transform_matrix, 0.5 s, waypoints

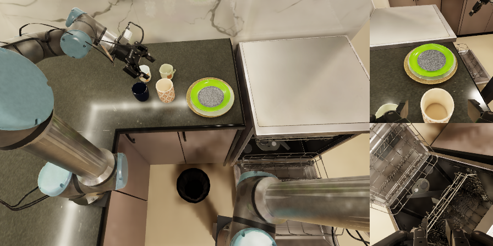R 316 -659 848, 59 28 -76, 34 76 55, 30. L 502 205 1045, 11 -69 -72, -99 -16 0, 87. Camera 33 -155 1662, 40 21 -89, 33 -94 -7
right matrix: -0.732 0.343 0.588 0.316 0.584 0.761 0.283 -0.659 -0.350 0.551 -0.757 0.848; gripper: 0.030
left matrix: 0.114 -0.987 0.113 0.502 -0.708 -0.161 -0.688 0.205 0.697 -0.002 -0.717 1.045; gripper: 0.087

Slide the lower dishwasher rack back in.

right matrix: -0.810 0.123 0.574 0.248 0.314 0.917 0.247 -0.770 -0.496 0.381 -0.781 0.703
left matrix: 0.114 -0.987 0.113 0.502 -0.707 -0.161 -0.689 0.205 0.698 -0.001 -0.716 1.045; gripper: 0.088
